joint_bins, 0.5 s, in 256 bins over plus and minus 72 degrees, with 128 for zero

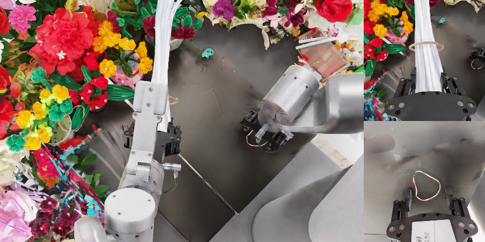R joints -7 11 -43 -90 104 -36 -74, 200 -67 24, 0 2 -100, -100 -9 0, 55. L joints 16 39 19 -121 -9 42 -29, 326 102 227, 44 -55 -71, -79 -62 0, 37. Camera 162 208 962, 18 -18 -97, -71 -71 0

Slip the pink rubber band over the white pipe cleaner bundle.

129 129 126 131 131 130 131 198 128 128 128 128 128 128 128 0
